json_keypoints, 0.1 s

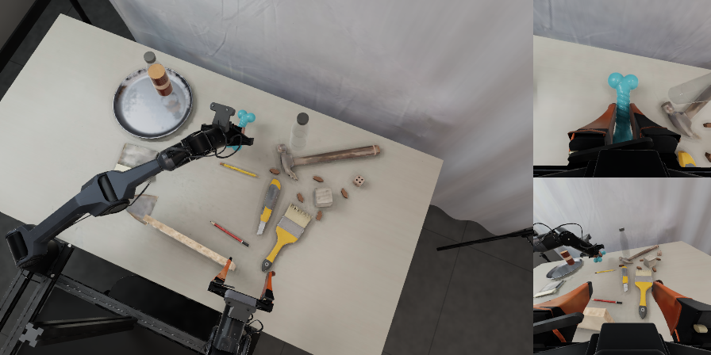R 178 -272 174, 96 13 -26, 7 -97 -21, 100. L 552 -65 73, 63 -16 -76, 1 -98 21, 22. Camera 117 -346 1242, 27 12 -96, 40 -92 0
{"right": {"points": [63.3, -286.9, 205.0, 173.9, -213.5, 186.2, 182.3, -330.3, 160.9]}, "left": {"points": [475.9, -45.5, 164.1, 552.1, -85.1, 77.7, 551.8, -44.3, 68.8]}}

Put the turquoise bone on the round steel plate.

{"right": {"points": [63.3, -286.9, 205.0, 173.9, -213.5, 186.3, 182.3, -330.3, 161.0]}, "left": {"points": [476.3, -44.8, 165.4, 553.0, -73.7, 77.1, 552.8, -54.2, 72.9]}}
